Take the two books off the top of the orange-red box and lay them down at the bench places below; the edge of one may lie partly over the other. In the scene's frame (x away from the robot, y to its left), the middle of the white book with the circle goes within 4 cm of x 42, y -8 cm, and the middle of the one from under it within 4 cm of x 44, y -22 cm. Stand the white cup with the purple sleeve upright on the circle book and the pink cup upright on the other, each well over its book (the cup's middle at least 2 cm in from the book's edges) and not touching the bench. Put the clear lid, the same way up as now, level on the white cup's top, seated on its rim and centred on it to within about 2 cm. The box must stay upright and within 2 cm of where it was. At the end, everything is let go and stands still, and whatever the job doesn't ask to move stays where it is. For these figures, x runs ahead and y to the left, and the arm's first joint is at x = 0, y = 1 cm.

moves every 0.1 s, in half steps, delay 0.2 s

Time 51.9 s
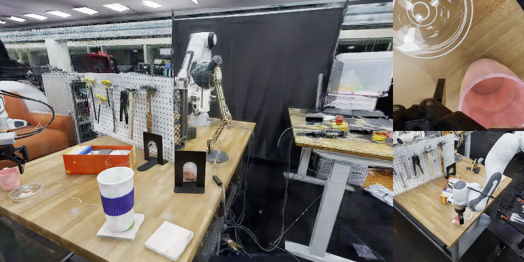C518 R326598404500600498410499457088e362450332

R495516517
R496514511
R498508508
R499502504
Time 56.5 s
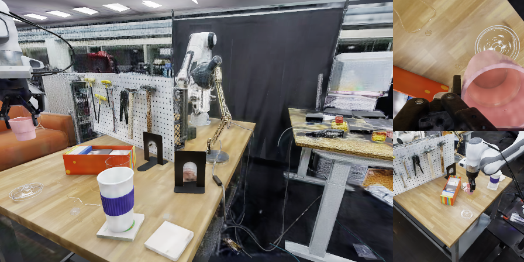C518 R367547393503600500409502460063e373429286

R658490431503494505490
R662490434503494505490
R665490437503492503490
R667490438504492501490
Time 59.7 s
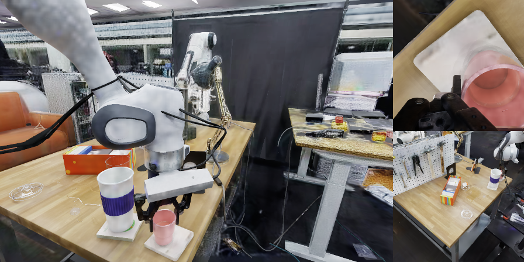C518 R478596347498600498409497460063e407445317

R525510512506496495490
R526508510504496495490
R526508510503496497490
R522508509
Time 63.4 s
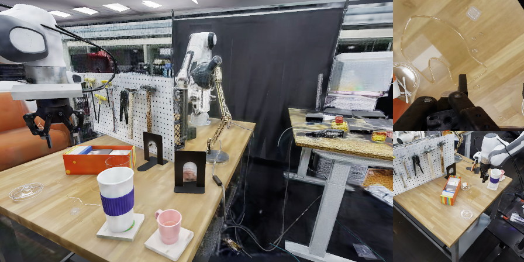C518 R391556383500600501411501455054e377428282

R336524548496506499500
R346560548496506501493
R358590549496508501500
R388628542496508499495
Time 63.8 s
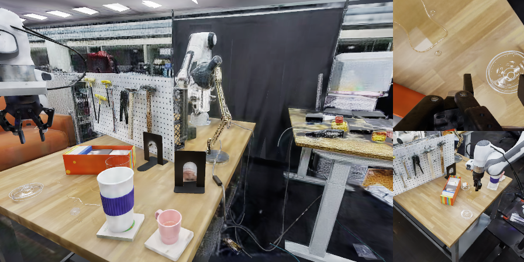C518 R365557390500600502411501454045e373430289

R413656535496508499500
R448666525497506497500
R472666516497506497500
R491632510497504495500
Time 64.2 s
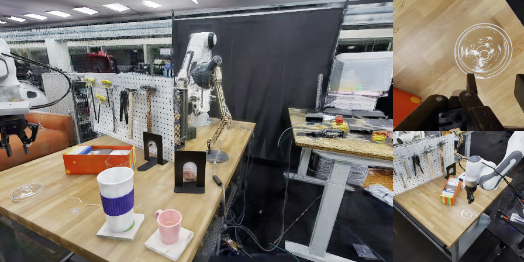C518 R349576395498600501410499456040e370434307

R498600506497504495500
R503554505500504494500
R505520506500504494500
R506500502500502494500
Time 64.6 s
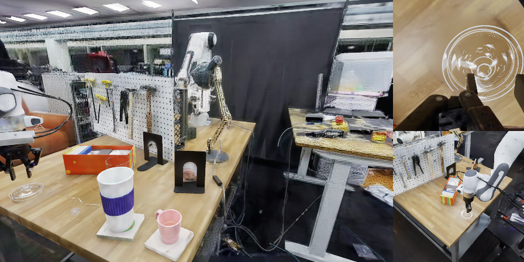C518 R347595396497600500410498456040e369442322

R506492500502502494500
R508492494500502494500
R509494492500502494500
R507494492
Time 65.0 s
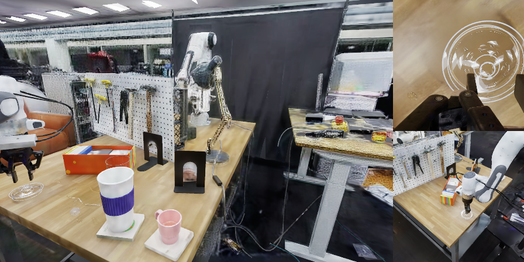C518 R347596398498600500410498457040e368444325

R505492491
R505492491
R505492491
R505494491
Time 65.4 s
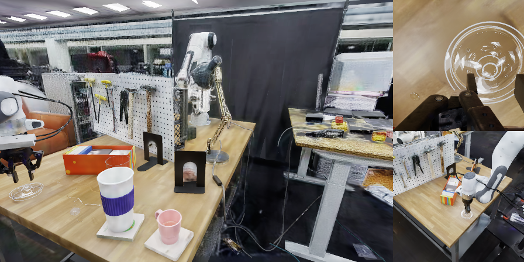C518 R347596398500600501410500457040e368444325

R503494490
R502496492
R502498494
hold
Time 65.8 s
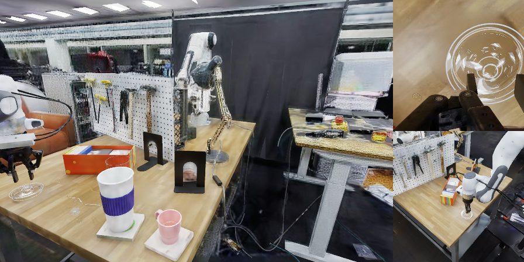C518 R348595397500600501409500458040e368443324

hold
hold
hold
R499512502
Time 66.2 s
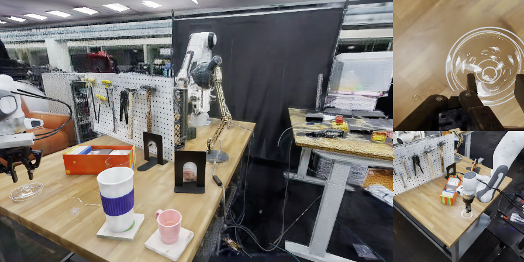C518 R348595396500600500410500457040e368443324

R499524502
R499534502
R499542504
R498548508
R496550511
R495548517
R493546521
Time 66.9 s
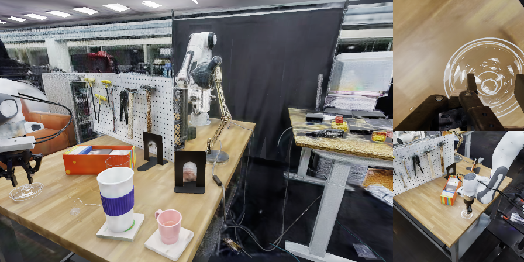C518 R349600394501600498410500457040e367445326

R493536523
R492528525
R493520523
R493516523506500502500
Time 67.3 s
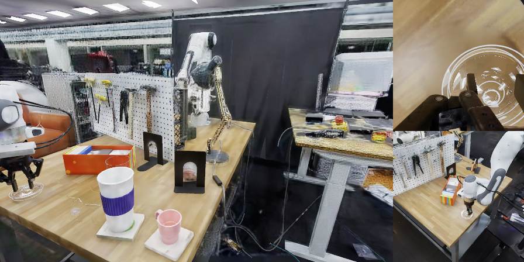C518 R349603394501600498410500457040e367446328

R493516523506500502500
R495516522
R495516517
R496514511
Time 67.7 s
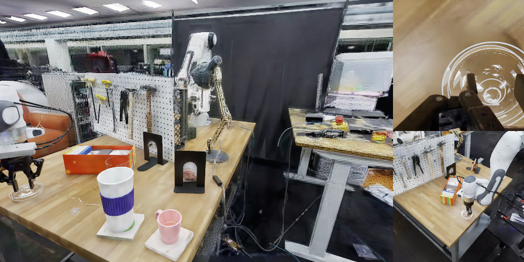C518 R349603395501600499410500457040e367447329

R498508508
R499502504
hold
hold
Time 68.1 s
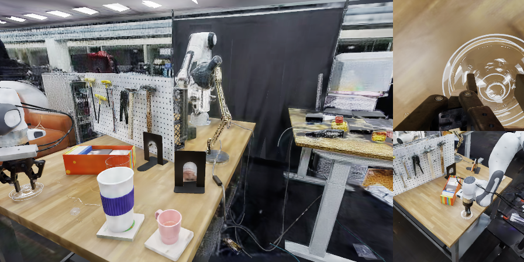C518 R348605397500600500410500457040e366448330

hold
R501500498500500500460
R501498498500500500460
R501500496500500500463
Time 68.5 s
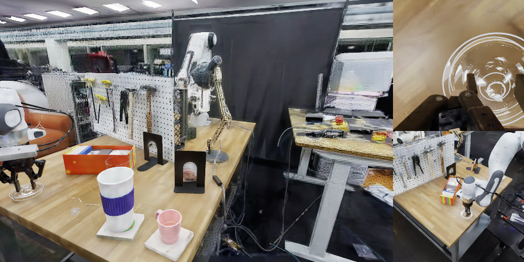C518 R348605397500600500410500457037e366448330

R502504492498500499474
R503504490498500499478
R503504490498500499478
R503484490498500499478
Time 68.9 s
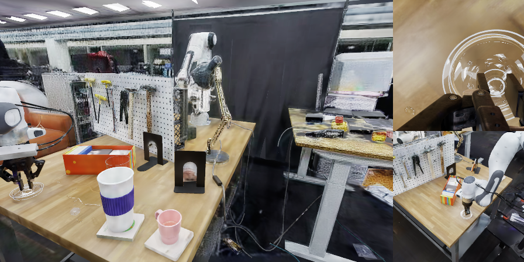C518 R348604398500600501410500457022e367446328

R503464490
R505416491
R505368491
R523332482
R541312471
R581332448
R614358431
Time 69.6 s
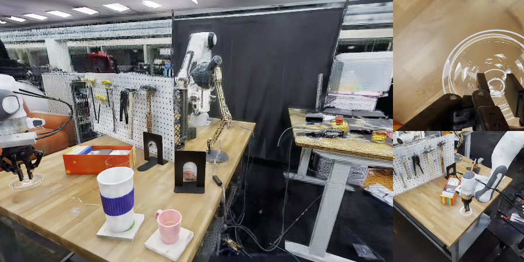C518 R351586399501600501409502459022e369440318

R644392418
R659414410
R663424409
R661428410499496504490
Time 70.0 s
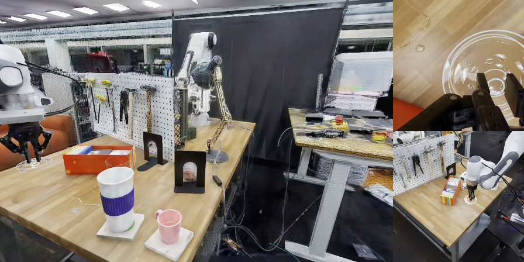C518 R369574392502600501409502459022e373433303

R656426413500496506490
R653426414500494506490
R653426416501494504490
R652426418501494504490
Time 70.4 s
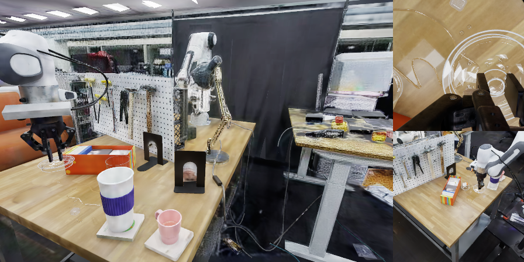C518 R399566380502600500408501460022e378429289

R653428421501494503490
R653428423501494503490
R649430426501492503490
R648430430501492503490
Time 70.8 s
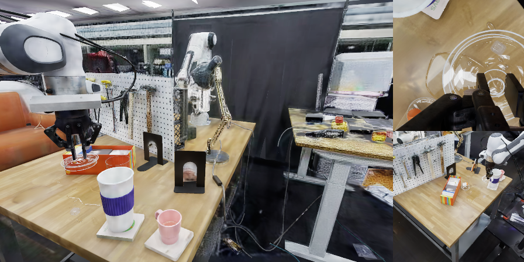C518 R421560371501600500408501461022e380428281

R625442443501492503490
R604454456499492502490
R561486473499492502490
R531514487499492502490
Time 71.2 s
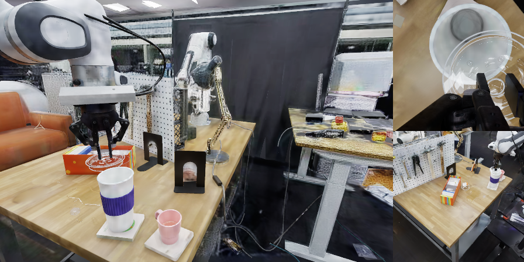C518 R443554360501600501408501461022e382429277

R511532497497492503490
R507540504499494502490
R506526508502494501490
R505510510504494501490
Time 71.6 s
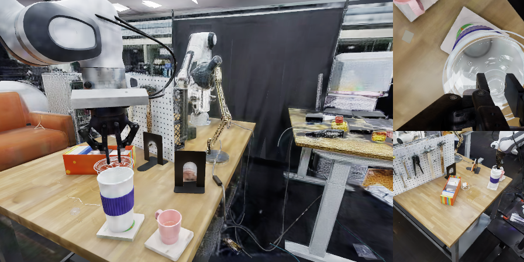C518 R446559358501600498408500460022e384429279

R501496511506494502490
R499488510508494502490
R499488510508496502490
R499488510508496502490
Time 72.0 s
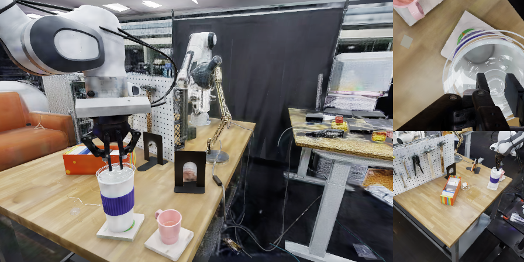C518 R446561358501600497409500459022e385429282

R499490508506496502490
R498490506
R499490504
R499492502
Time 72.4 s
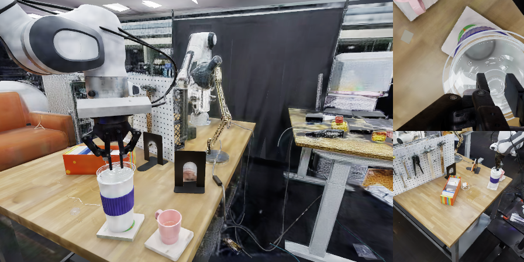C518 R446560359500600499409500458022e385429282

R500494500
hold
hold
hold
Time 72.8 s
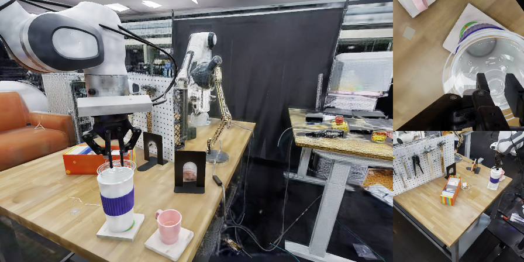C518 R446559360500600500410501457022e384429281

hold
hold
hold
hold
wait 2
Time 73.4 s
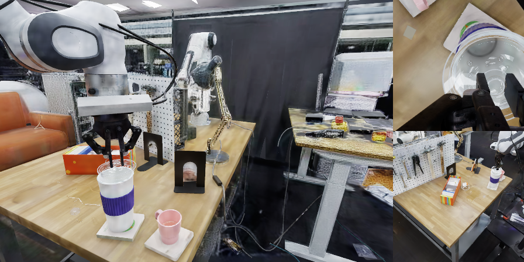C518 R446559360500600500410500457022e384429281

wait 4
R496502499
R492506499
R492510499
R494514500
R497514501
R501516504
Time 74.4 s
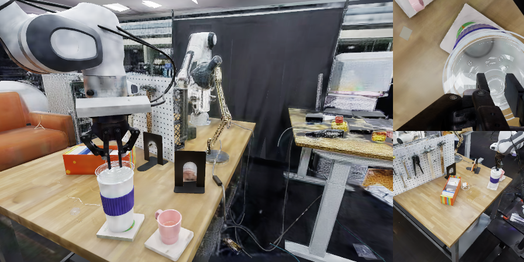C518 R445560359500600499410500457022e384429281

R503514505
R504512508
R504512508
R504512508
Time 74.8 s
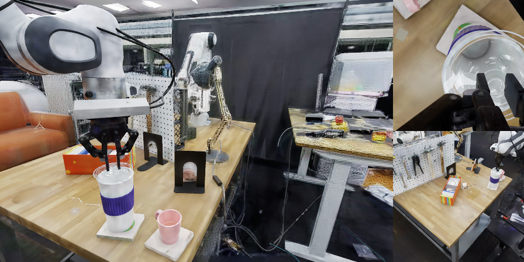C518 R444561359499600499410499457022e384429281

R504512508
R504512508
R505512506
R505512506
R503510505501502498520
R503510505500502500520
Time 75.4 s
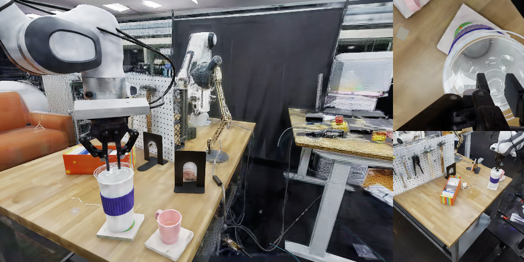C518 R444561359500600500410499457022e384429282

R503508505500502500520
R501506503500500500512
R501484503500500500514
R500464500500500500512
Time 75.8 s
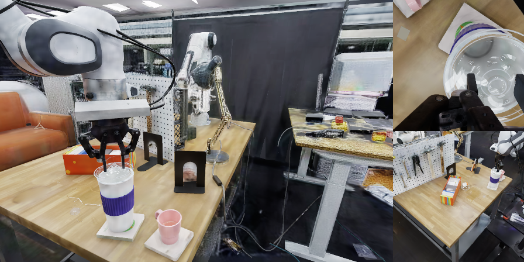C518 R445561359500600500409500458042e384429282

R500426500500500500535
R500390500500500500529
R499380496498500499530
R499386491498500499521
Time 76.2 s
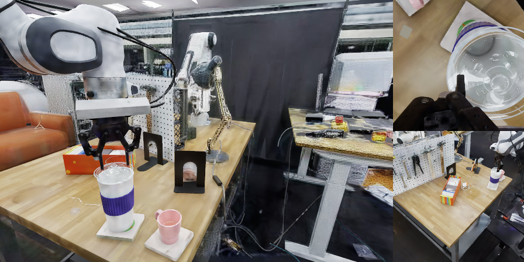C518 R445558361500600501410500457066e384429280

R499418485496500499512
R500448481
R500468479494502498500
R502478482492502498500
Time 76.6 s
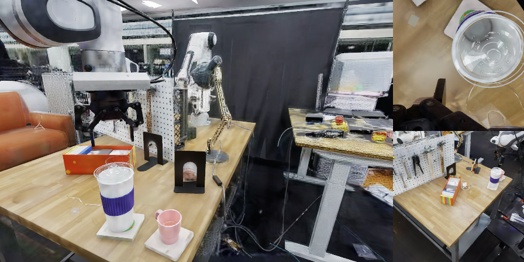C518 R445546362499600503410501457087e381429274

R502480482492502498500
R500480485
R501482490
R502488494
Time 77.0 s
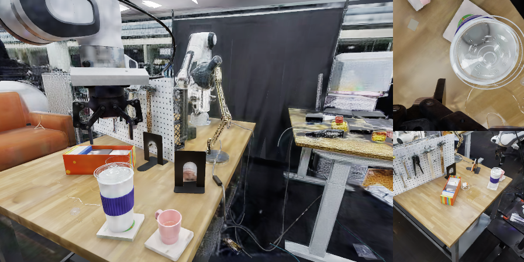C518 R445545360500600500410500457087e380429272

R501496498
hold
R499504502
R499506502
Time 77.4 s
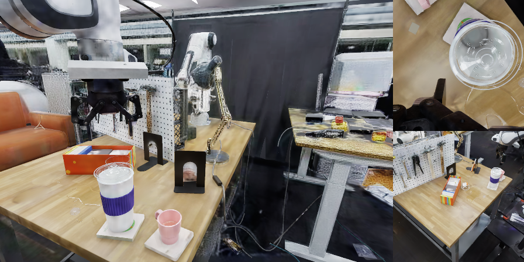C518 R445543359500600500409500458087e380429271

R499506502
R499506502
R499506502
R499504502
R499504502
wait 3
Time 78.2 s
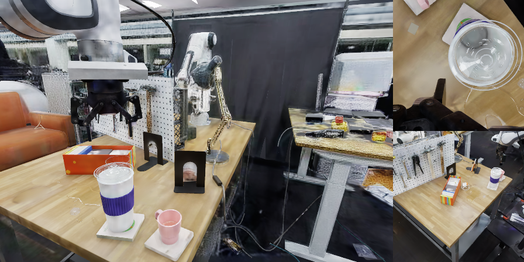C518 R445543359500600499409500458087e380429271

hold
hold
hold
hold
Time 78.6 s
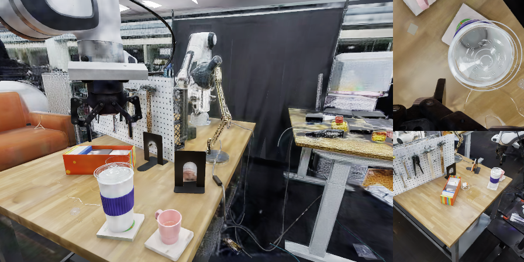C518 R445543359500600499409500458087e380429271

hold
hold
hold
hold
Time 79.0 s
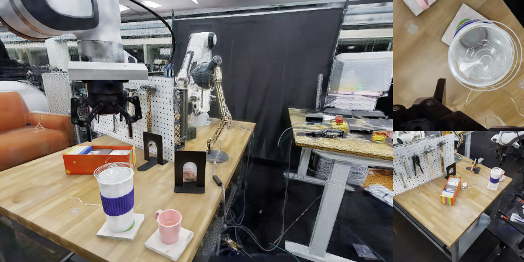C518 R445543359500600499409500458087e380429271

hold
hold
hold
hold
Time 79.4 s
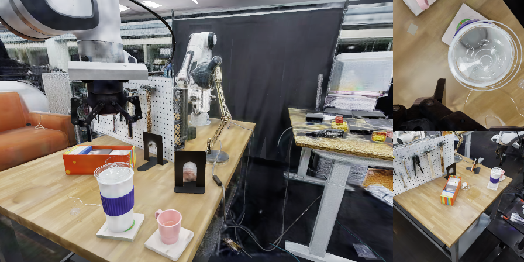C518 R445543359500600499409500458087e380429271

done
